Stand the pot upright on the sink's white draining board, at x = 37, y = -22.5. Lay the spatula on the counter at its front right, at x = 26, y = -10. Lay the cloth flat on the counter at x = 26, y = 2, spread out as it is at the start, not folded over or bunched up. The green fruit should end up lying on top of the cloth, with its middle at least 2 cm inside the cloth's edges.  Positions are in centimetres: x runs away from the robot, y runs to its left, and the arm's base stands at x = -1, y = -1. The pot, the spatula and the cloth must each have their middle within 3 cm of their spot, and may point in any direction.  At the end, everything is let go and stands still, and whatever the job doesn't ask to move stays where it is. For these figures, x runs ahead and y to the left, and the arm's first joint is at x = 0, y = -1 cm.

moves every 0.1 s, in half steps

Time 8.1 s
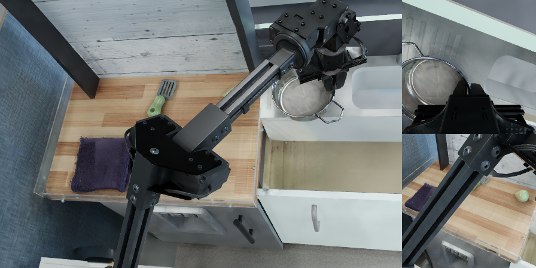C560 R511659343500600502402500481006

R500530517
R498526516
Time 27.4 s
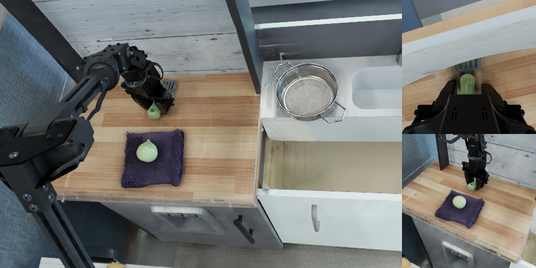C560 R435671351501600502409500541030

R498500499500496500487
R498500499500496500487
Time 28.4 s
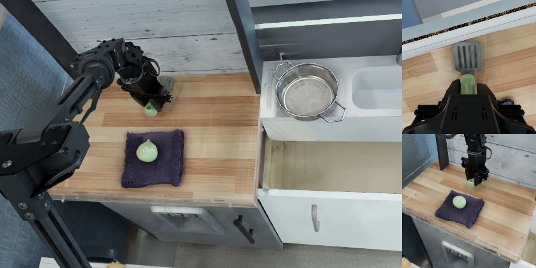C560 R435666350501600502409500541021

R514466486
R508484497
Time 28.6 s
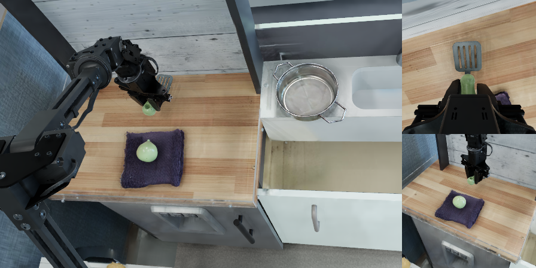C560 R435664349501600503409499541021

R505494498
R505496498
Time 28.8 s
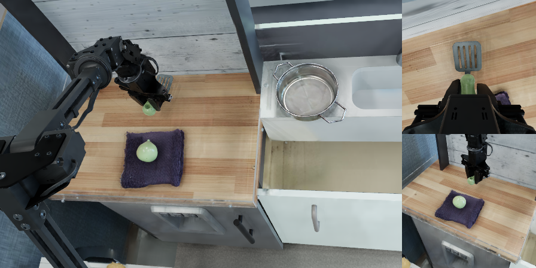C560 R435664349501600502409500541021

R505496498
R504496500
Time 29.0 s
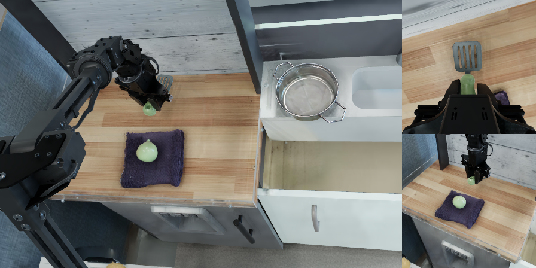C560 R436663349501600502409500541021

hold
hold
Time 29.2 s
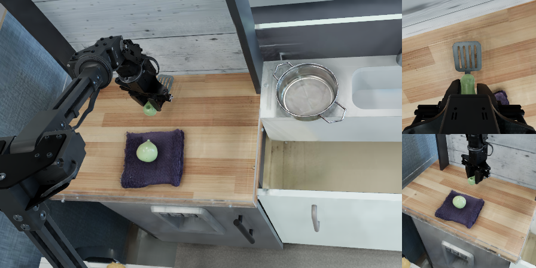C560 R436663349501600502409500541021

hold
R519500477
R538502455
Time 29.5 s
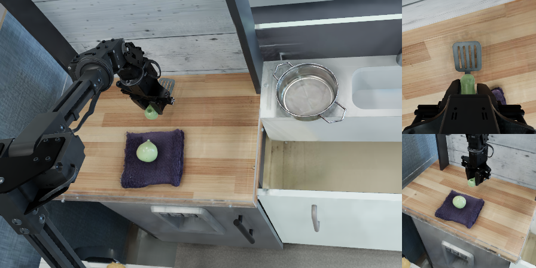C560 R438663345501600500408500539021

R549502444
R550500446
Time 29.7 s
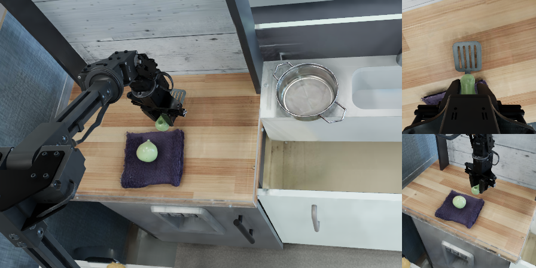C560 R443664339501600500408501539021

R544498452
R544500450502506501500
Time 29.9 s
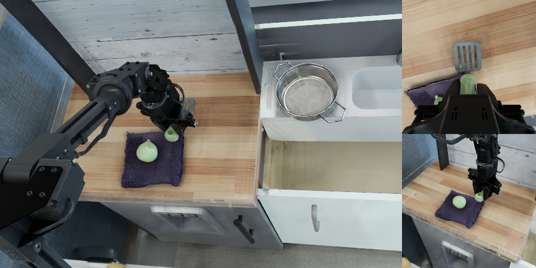C560 R447664334501600500408501539021

R548500447502506501500
R538500461
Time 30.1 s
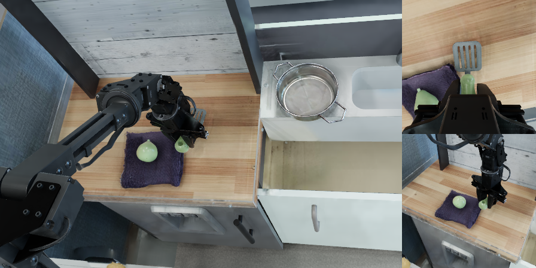C560 R451664328501600499408501540021

R536502462504506500500
R536506460
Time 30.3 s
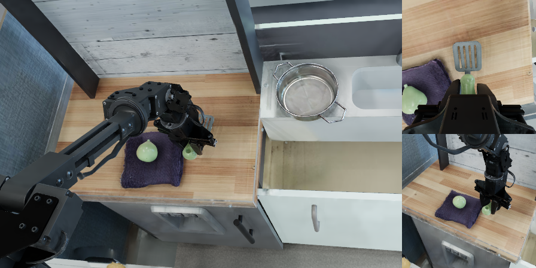C560 R455664324501600500408501540021

R530506466
R524512475
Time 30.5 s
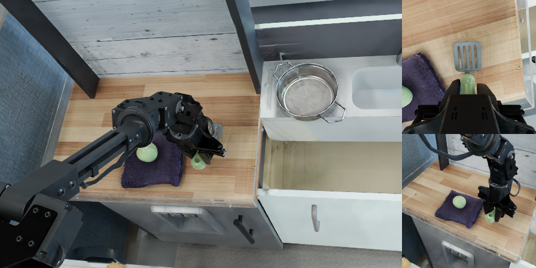C560 R458665321501600500409501541021

R519518479
R516518480
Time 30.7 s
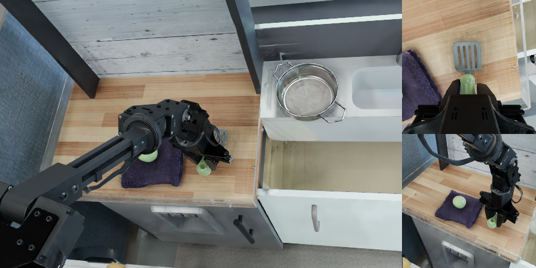C560 R459666319501600501409501541021

R514514486
R510512491
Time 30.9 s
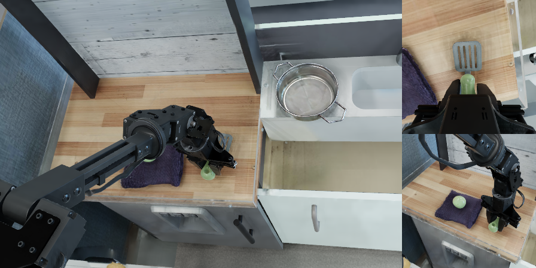C560 R461667317501600501409501541021

R505514498
R502516501
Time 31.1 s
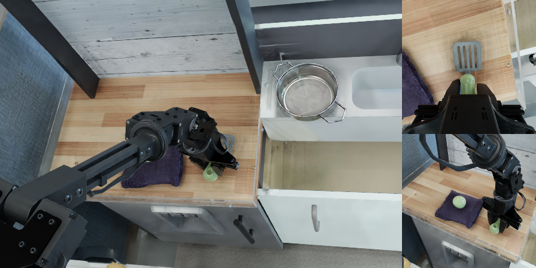C560 R461668317502600502409501541021

R498520499
R497520501
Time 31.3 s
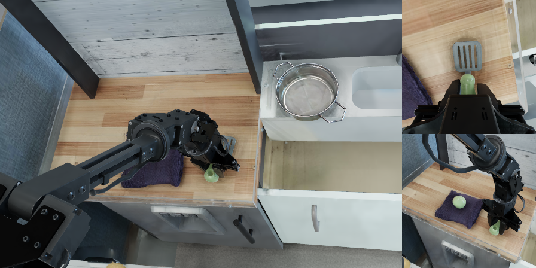C560 R461670317501600502409501541021

R499518502
R497512501500502500515
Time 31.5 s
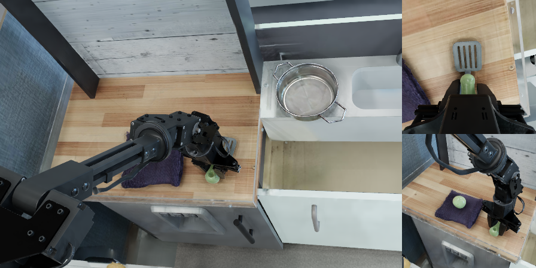C560 R461671317501600501409501541024

R497506501500502500515
R499504502500502500510
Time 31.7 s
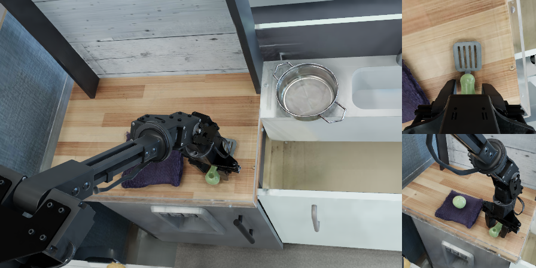C560 R461671317501600501409501541035

R499504502
R497504501
R497504501
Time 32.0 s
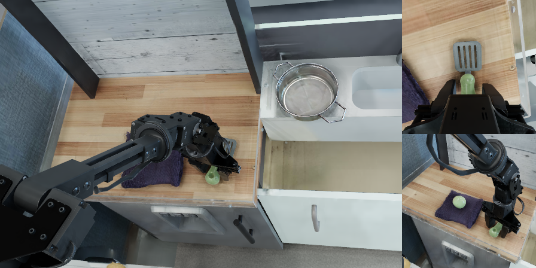C560 R461671317501600501409501541035

R499504502
hold
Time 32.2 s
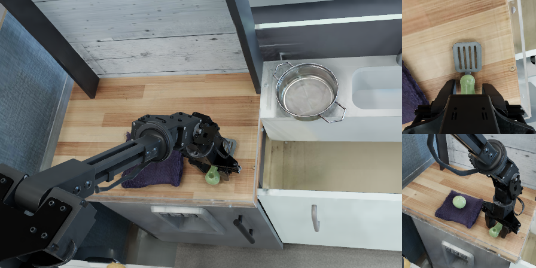C560 R461671317501600501409501541035

hold
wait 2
R500474500
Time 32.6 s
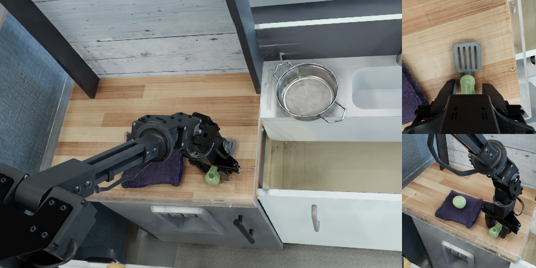C560 R461671317501600501409501541035

R500448500
R501418503
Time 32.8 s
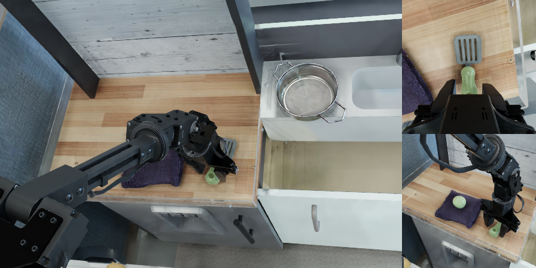C560 R460667316500600499409500541035

R502400505
R503408508
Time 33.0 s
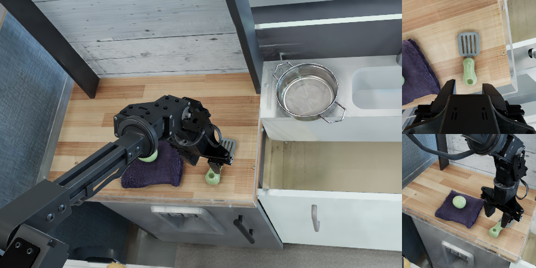C560 R460657316500600499409500541035

R504422506
R503456503
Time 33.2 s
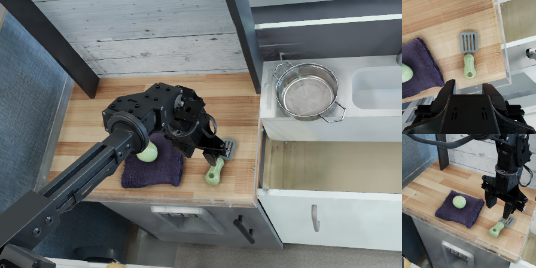C560 R461652317500600500409500541035

R503482503
R501496498
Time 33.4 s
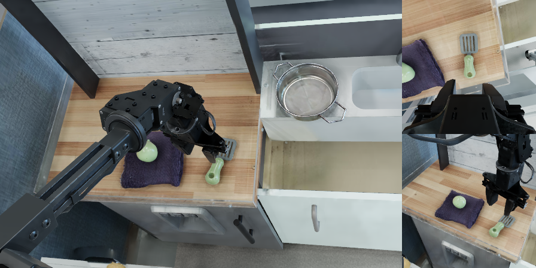C560 R461651317500600501409500541035

R501496498
R501494498
R501494498
R500496500
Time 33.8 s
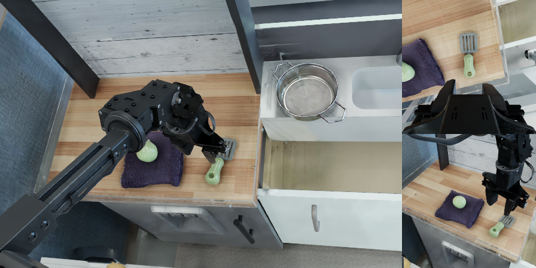C560 R461650317500600501409500541035

hold
hold
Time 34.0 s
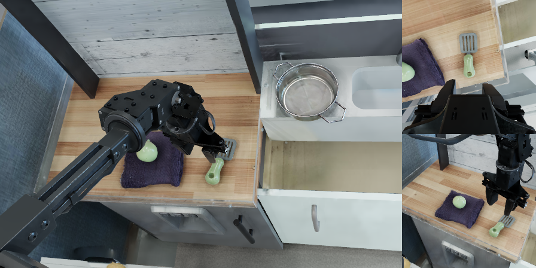C560 R461650317501600501409500541035

hold
hold
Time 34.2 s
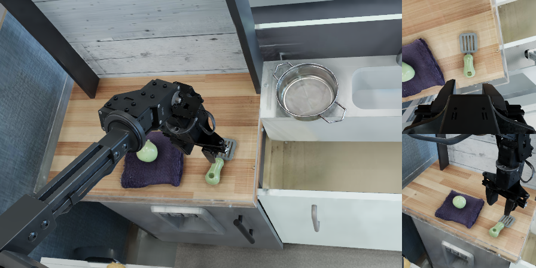C560 R461650317501600501409500541035

hold
hold
